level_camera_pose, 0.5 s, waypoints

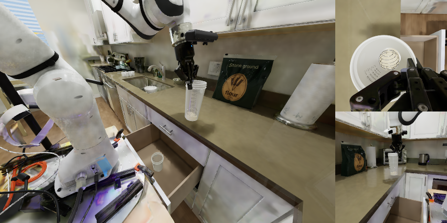R 99 138 447, 23 94 -26, -76 1 -65, 5. Camera 855, 0 51 86, 100 0 0
R525535362523594474424501435005

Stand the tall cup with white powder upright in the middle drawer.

R491540366525593472424502435000
